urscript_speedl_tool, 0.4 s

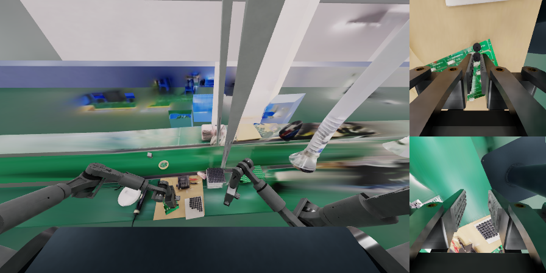R 144 766 255, 0 100 0, -39 0 -92, 29. L -211 923 276, 1 100 0, 11 0 -99, 9. Base. Camera 956, 0 68 73, 100 -1 0

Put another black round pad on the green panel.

speedl(in_tool([0.000, 0.000, 0.000, 0.00, 0.00, 0.00]), a=5) # right
rq_move(159) # right
speedl(in_tool([-0.003, 0.010, 0.016, -0.01, 0.00, 0.00]), a=5) # left
rq_move(235) # left
set_base([0.000, 0.000, 0.000])
